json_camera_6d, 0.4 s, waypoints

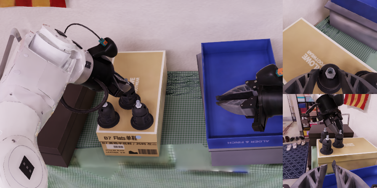R 169 20 912, -85 8 53, 28 -77 57, 15. L -38 -20 1046, 59 22 78, 57 57 -59, 34. Camera 957, -14 -61 -78
{"right": {"position": [0.169, 0.020, 0.912], "rotation": [-0.449, -0.631, -0.632, 0.285, -0.772, 0.568], "gripper": 0.015}, "left": {"position": [-0.038, -0.020, 1.046], "rotation": [0.569, -0.794, -0.213, 0.571, 0.568, -0.593], "gripper": 0.034}}

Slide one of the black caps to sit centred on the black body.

{"right": {"position": [0.170, 0.020, 0.911], "rotation": [-0.448, -0.631, -0.633, 0.285, -0.772, 0.568], "gripper": 0.015}, "left": {"position": [-0.040, -0.018, 1.048], "rotation": [0.538, -0.807, -0.243, 0.567, 0.560, -0.604], "gripper": 0.023}}
